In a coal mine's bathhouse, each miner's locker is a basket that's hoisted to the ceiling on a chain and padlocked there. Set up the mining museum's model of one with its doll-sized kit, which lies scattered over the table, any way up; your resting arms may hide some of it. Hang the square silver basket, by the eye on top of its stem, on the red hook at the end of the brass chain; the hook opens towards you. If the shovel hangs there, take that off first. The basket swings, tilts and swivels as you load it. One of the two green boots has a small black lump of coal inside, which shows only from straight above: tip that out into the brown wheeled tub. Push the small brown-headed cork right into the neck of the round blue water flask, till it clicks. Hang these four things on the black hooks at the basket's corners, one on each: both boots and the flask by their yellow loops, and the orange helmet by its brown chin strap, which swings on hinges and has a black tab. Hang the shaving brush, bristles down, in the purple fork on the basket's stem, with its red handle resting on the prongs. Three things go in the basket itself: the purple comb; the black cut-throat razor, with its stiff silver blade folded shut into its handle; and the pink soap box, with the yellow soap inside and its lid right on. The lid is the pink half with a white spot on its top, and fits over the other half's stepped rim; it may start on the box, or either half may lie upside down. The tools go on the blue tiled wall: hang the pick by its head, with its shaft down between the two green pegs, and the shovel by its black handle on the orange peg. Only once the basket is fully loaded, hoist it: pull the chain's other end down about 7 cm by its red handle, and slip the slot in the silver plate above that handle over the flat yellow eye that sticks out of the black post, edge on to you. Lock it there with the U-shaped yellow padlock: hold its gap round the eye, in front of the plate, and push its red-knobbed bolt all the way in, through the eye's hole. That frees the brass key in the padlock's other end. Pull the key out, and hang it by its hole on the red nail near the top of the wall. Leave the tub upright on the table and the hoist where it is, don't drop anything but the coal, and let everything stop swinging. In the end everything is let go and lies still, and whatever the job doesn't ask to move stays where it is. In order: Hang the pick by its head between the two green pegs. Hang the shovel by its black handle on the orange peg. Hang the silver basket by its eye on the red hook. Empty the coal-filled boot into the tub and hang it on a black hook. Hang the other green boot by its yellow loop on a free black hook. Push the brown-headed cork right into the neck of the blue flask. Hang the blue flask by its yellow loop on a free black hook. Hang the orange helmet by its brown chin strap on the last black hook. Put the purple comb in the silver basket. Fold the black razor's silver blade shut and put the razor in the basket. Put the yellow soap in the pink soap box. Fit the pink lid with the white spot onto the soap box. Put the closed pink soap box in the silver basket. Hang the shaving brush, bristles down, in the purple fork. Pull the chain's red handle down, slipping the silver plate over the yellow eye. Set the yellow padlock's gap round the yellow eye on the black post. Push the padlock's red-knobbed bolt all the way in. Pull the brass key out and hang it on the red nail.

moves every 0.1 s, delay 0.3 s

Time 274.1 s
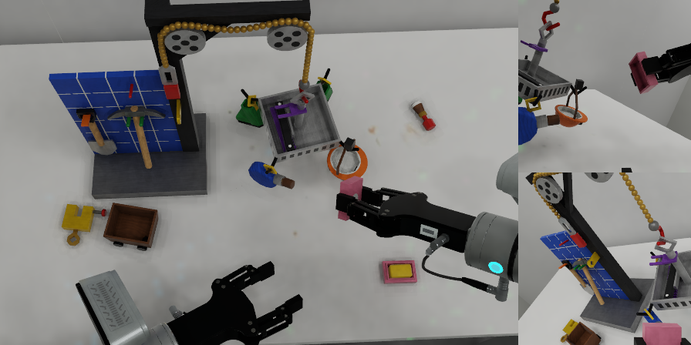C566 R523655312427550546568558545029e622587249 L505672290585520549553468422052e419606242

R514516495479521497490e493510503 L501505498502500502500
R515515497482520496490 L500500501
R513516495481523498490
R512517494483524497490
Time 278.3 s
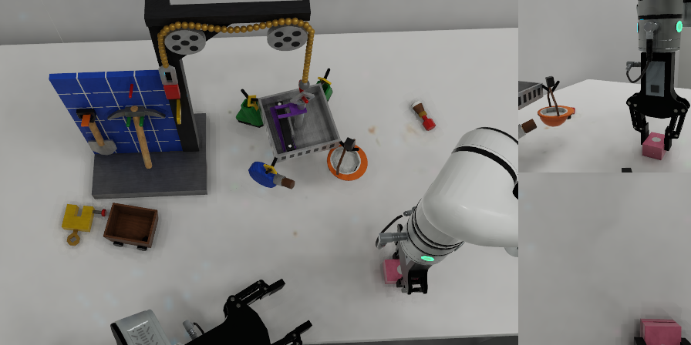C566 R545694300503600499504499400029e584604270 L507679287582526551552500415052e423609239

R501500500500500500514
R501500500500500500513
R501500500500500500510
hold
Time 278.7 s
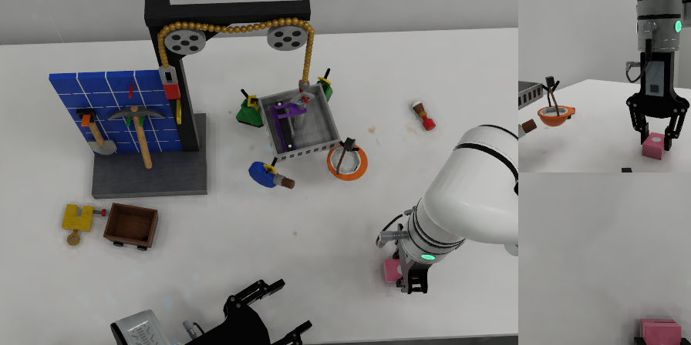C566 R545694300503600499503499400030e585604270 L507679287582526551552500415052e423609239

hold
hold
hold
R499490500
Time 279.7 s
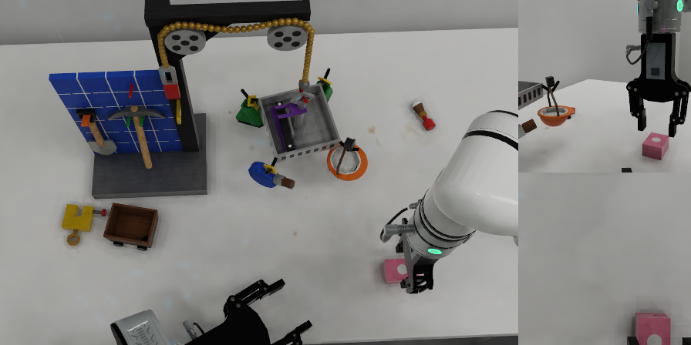C566 R545687300502600499503499400041e586602271 L507679287582526551552500415052e423609239

hold
R501502497503485500515 L489497505499499502500
R501503494506470500515 L478493509498498504500
R501505493507466499510 L463489516496496507500
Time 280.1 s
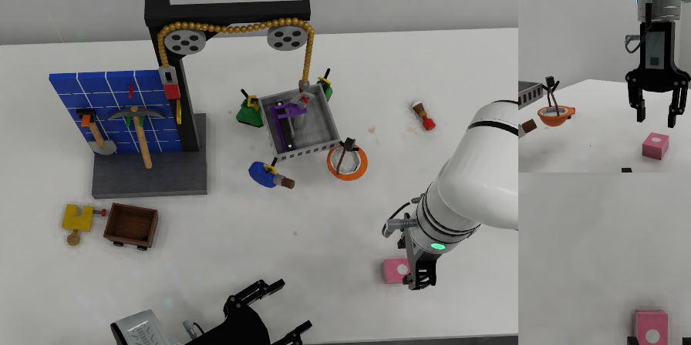C566 R545684300502600499504499400041e587601272 L507679287582526551552500415052e422608239

R502504495508466498500 L455487519494495508500
R501504495508466496500 L449486522494494509500
R501504494508466495500 L447486522494494510500
R500504494508465495500 L446485521494494510500
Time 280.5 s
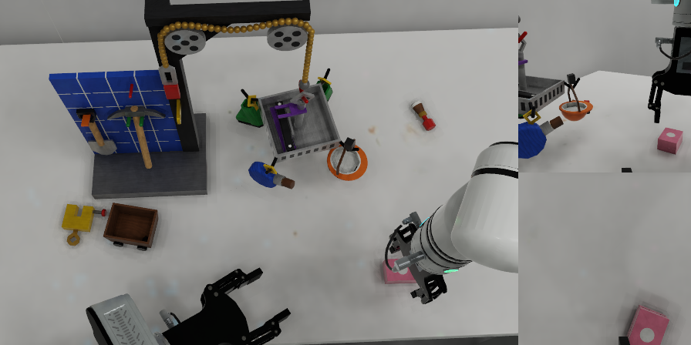C566 R545686298502600508543506410055e591601270 L498676291579533552556499417052e413601240

R501504495508466494500e510497496 L446484521495494510500
R501504495508466493500e506498498 L448484521495494509500e481454514
R500504494508466493500 L451485521495495509500e487454516
R500504494508467491500 L460486520496496508500
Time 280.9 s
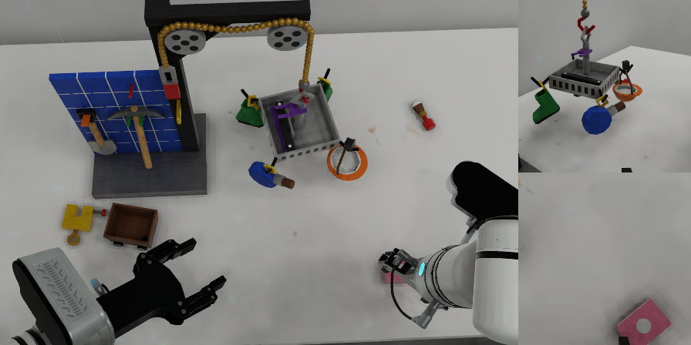C566 R545688295501598520582510444056e596599270 L478670299569547555563498422052e399585241

R500503496508467490500 L467488515497496506500
R497501498505480494500 L482494507499498503500
R497499501502494499500 L493499502
R498499502
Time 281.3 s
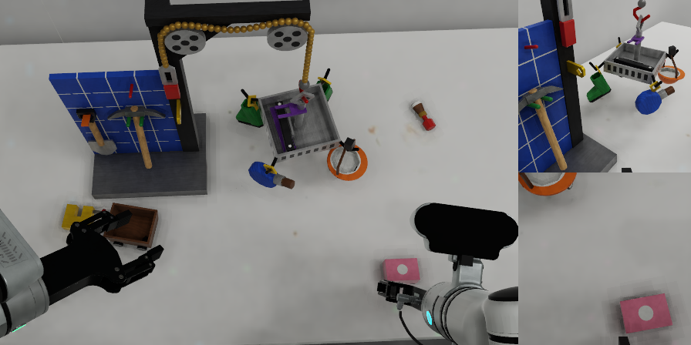C566 R546690292500595532600501497056e597598270 L459664306559558556569499428052e394569245

hold
hold
hold
R499501509
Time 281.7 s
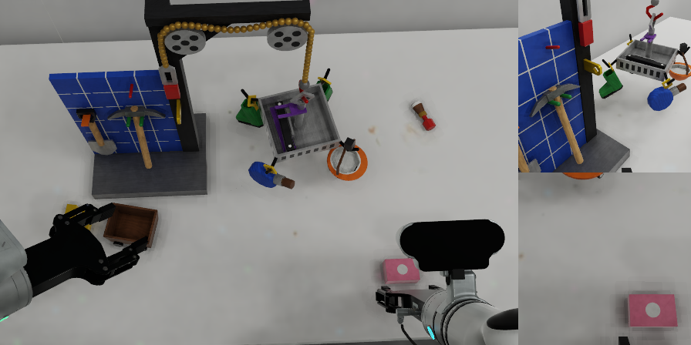C566 R546690292500594534600500502056e596597271 L457663307558559556569500428052e393567245

R499502518
R500501515
R501501512
R500503512
R501501512
R501504507500499500500
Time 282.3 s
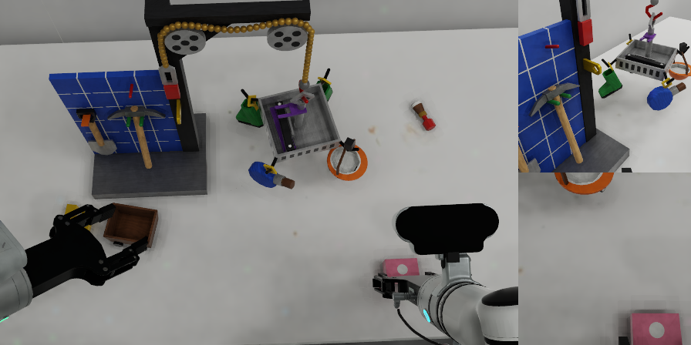C566 R545690296499594534600500502056e596596273 L457663307558559556569500428052e393567245

R500506506
R501506506
R500506504
R499506502
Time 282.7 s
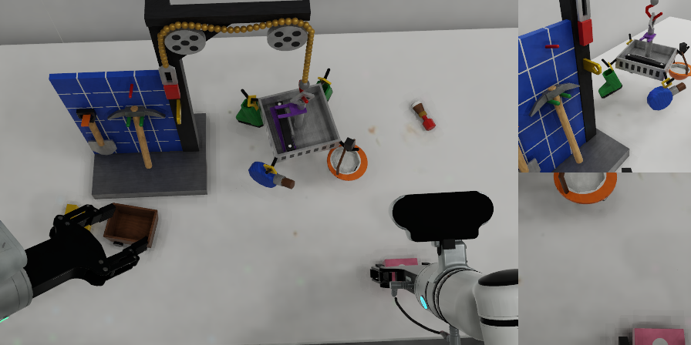C566 R545692300499594534600500503056e595595274 L457663307558559556569500428052e393567245

R498507501
R499507501
R499504500
hold
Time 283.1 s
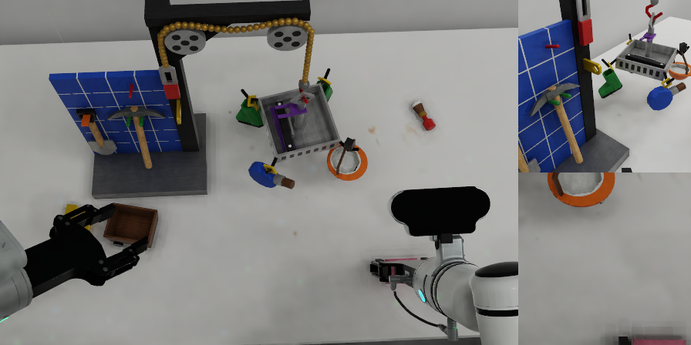C566 R545694302499594534600500503056e595595274 L457663307558559556569500428052e393567245

R499501499500500500476
R499500499500500500476
R500500499500500500485
R500500499500500500489
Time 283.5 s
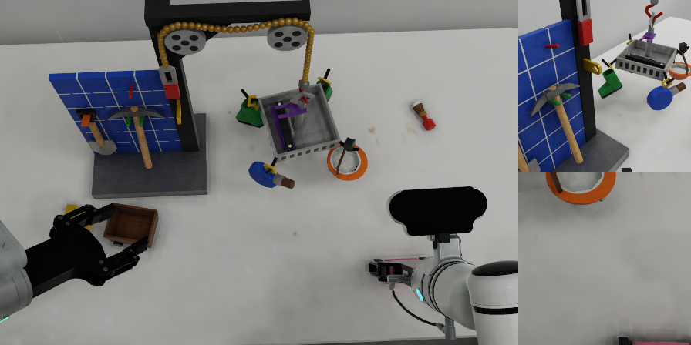C566 R545695303499594534600500503052e595596274 L457663307558559556569500428052e393567245

R500500500500500500489
R500500500500500500489
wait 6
R500489500
R500477500
R501467510500492499490
R503463517500485498490
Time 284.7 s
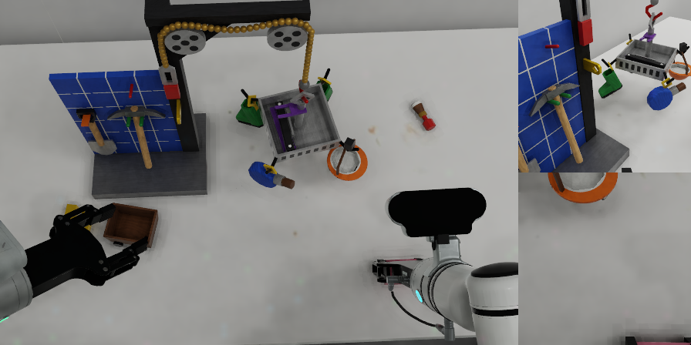C566 R545695302499594534600500503044e595595274 L457663307558559556569500428052e393567245

R502459527500476497490
R501458531500469497490
R497460537502467497490
R494465538503466497490
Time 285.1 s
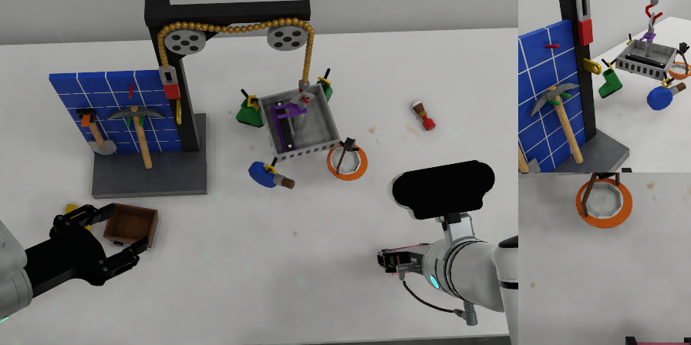C566 R544683305495595532598498520044e598585280 L457663307558559556569500428052e393567245

R487471536503465498490
R484474537504466499490
R480476536505466500490
R479477536506466500490
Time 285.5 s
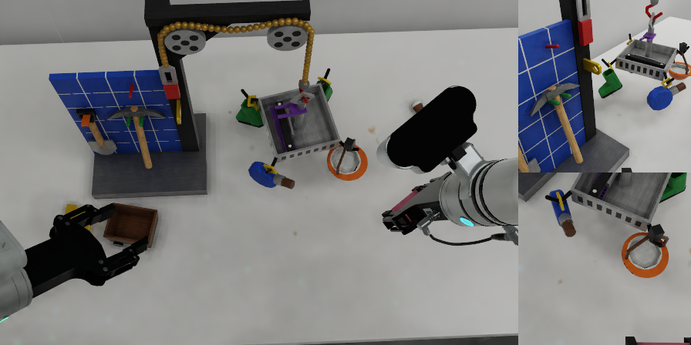C566 R541669317484595528574493567044e600564287 L457663307558559556569500428052e393567245

R476482535507467500490
R472485534507468501490
R466496528507469502490
R463504526507472502490
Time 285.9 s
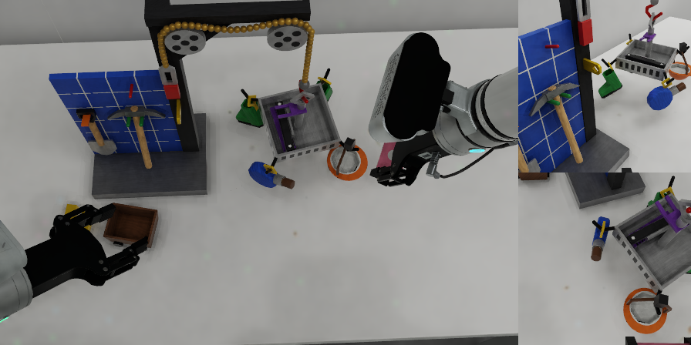C566 R534660330473593523529485595044e595555290 L457663307558559556569500428052e393567245

R467510517504478501490
R470510512503484501490
R482506505501492501490
R491502499
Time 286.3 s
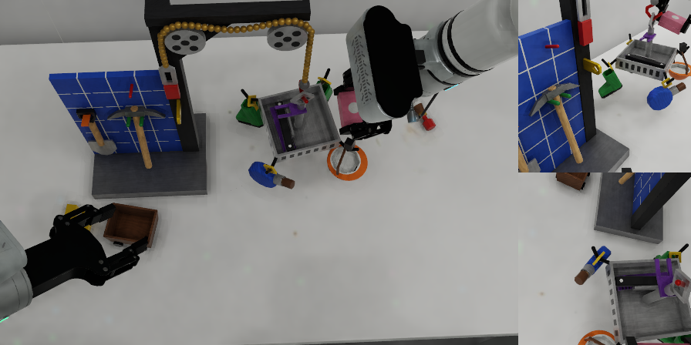C566 R521659343463591520485473595044e588563292 L457663307558559556569500428052e393567245

R497499500
R498498501
R498498501
R498498500
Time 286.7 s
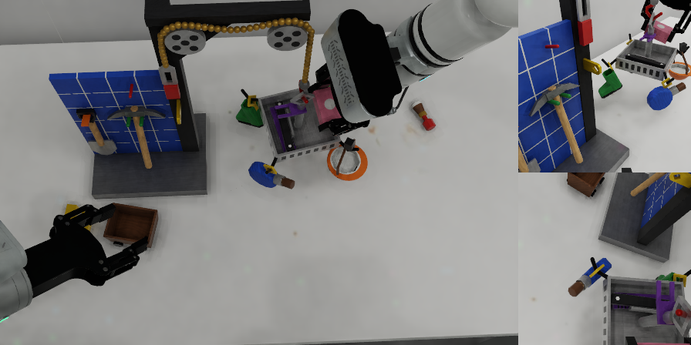C566 R516661345460590517475471593044e581568293 L457663307558559556569500428052e393567245

hold
hold
hold
hold
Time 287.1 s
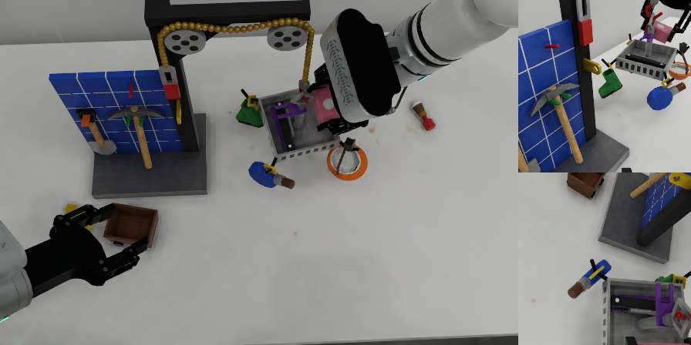C566 R515661344460590517475472593044e581568293 L457663307558559556569500428052e393567245

R496501502
R492503502501501499490
R491505499
R493506497
R498509499
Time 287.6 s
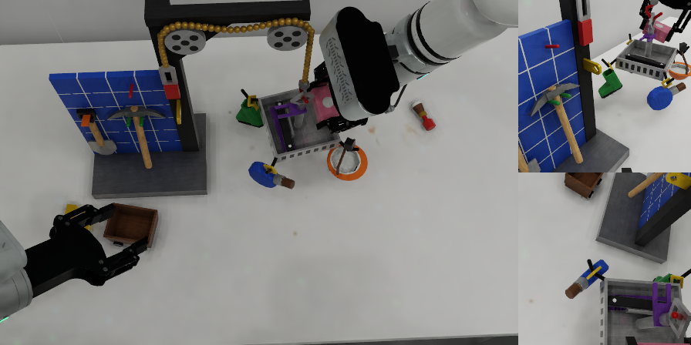C566 R514661346460590518477471593044e580568293 L457663307558559556569500428052e393567245

R499511499
R500511498
R499510498
R499509499
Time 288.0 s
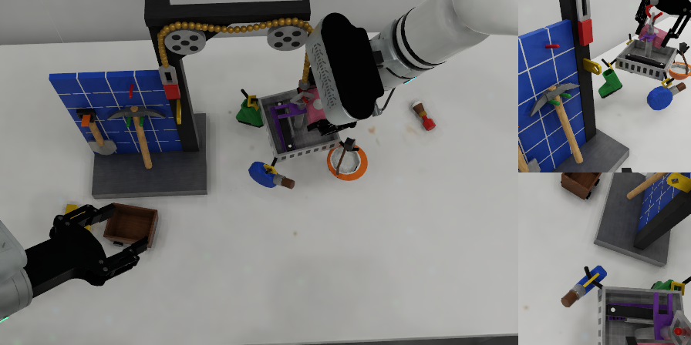C566 R512663345461590518476471592044e578569293 L457663307558559556569500428052e393567245

R499509499
R500509499
R499509498
R499506498
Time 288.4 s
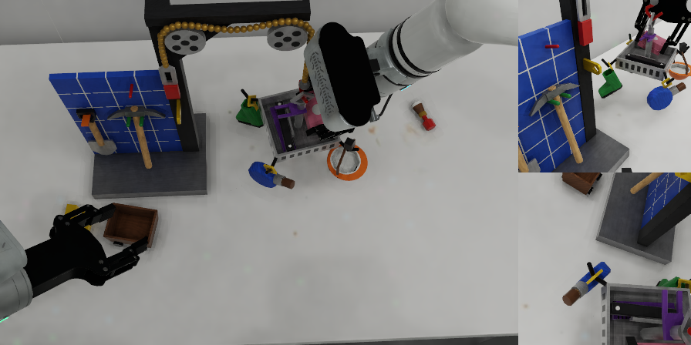C566 R512666345461590518476471592044e577572293 L457663307558559556569500428052e393567245

R499503498
hold
R500501499
R500501499
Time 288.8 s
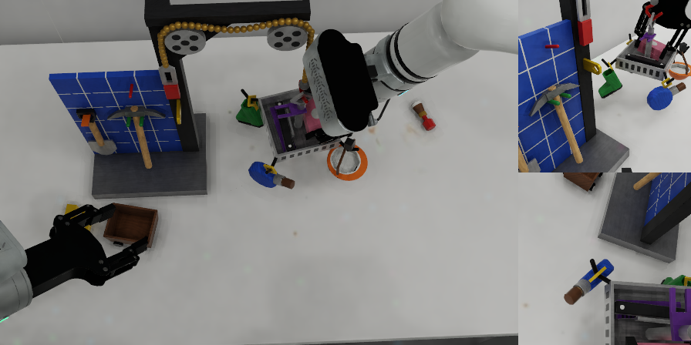C566 R512668345461590518476471592044e576573293 L457663307558559556569500428052e393567245

R500502498
R500502498
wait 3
R500500500500500499514
R500500500500500499510
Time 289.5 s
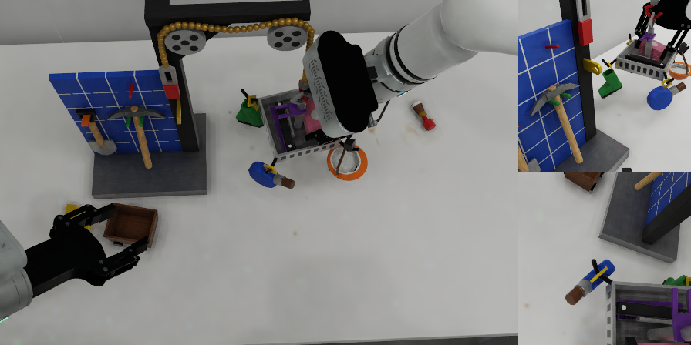C566 R512669345461590518476471592044e576574292 L457663307558559556569500428052e393567245

R500500500500500500507
hold
hold
hold
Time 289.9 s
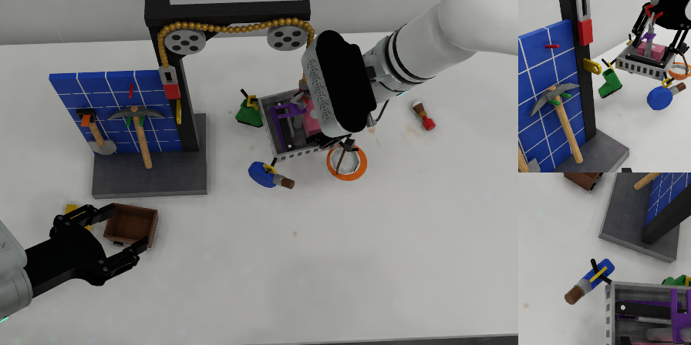C566 R512669345461590518476471592053e576573293 L457663307558559556569500428052e393567245

R503490498
R507481496
R513477498
R515478499
R510487500
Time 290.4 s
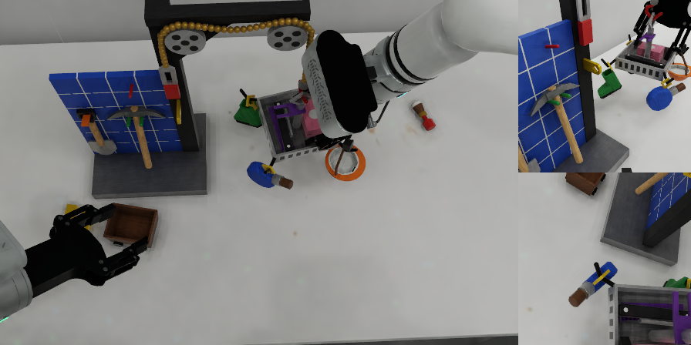C566 R512666344460590518476471593053e577572293 L457663307558559556569500428052e393567245

R506495501
R502500500
R502500501
R502500501
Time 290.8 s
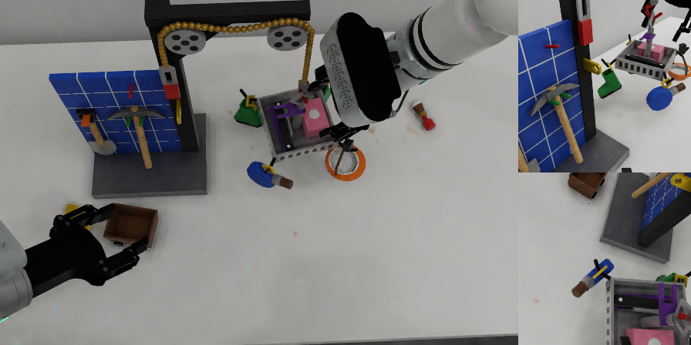C566 R516660343461590518476471593053e583567293 L457663307558559556569500428052e393567245

hold
hold
hold
hold
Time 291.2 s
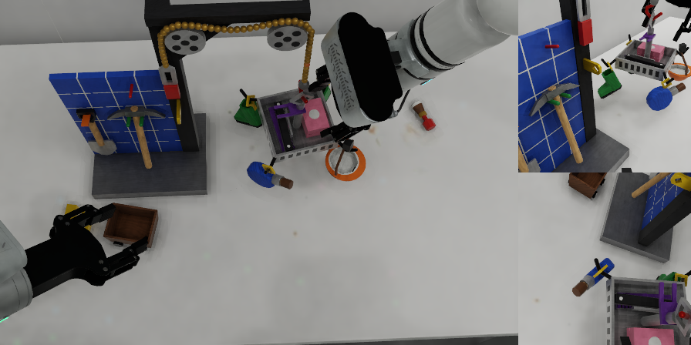C566 R516660343461590518476471593053e584567293 L457663307558559556569500428052e393567245

hold
R511499500500507501474
R522498500499515502474
R538498502499522503484
R545498504499527505500
R549507505499530506500
R547515505499531507500
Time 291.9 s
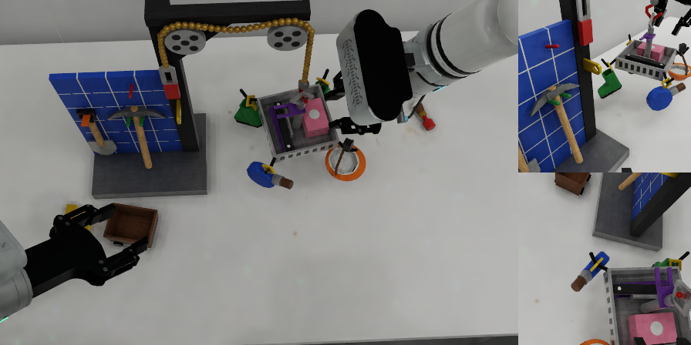C566 R521659343462590522491472596029e589565291 L457663307558559556569500428052e393567245

R543526503499530509500e526518480
R539532504500530510500e522530477
R537538503500529511500
R532538501500527512500
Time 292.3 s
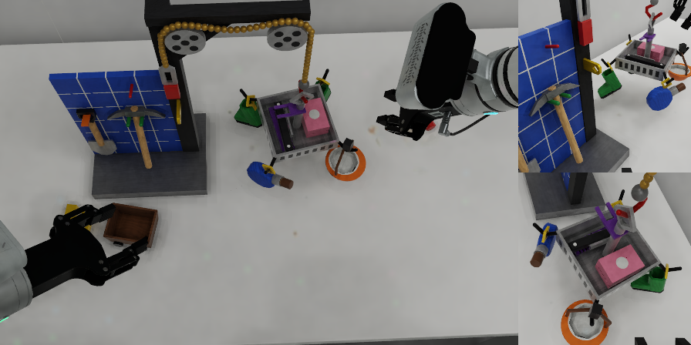C566 R539663346466587536537477590028e602565285 L457663307558559556569500428052e393567245

R532538501500527513500
R530537500500526514500
R523531499500521512500
R517525499500517510500
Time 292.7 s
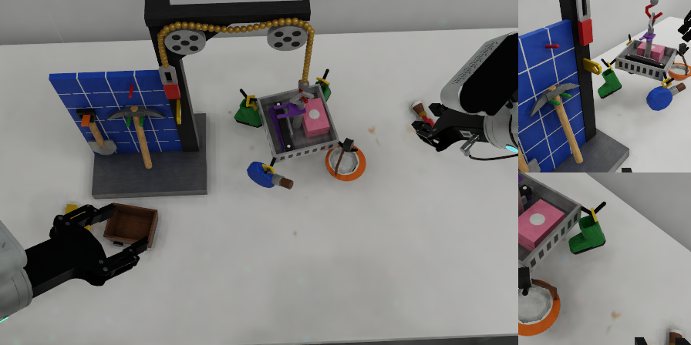C566 R555677349471581550574486566028e610578275 L457663307558559556569500428052e393567245

R505513500500509506500
R499505498499502502500
R496499500
hold
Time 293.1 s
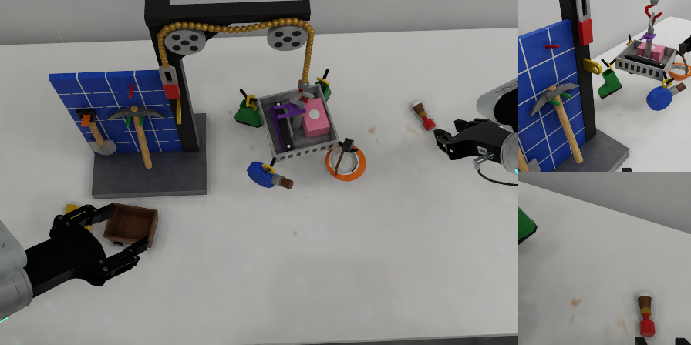C566 R566688349474577558591499541028e610591265 L457663307558559556569500428052e393567245

hold
hold
hold
hold
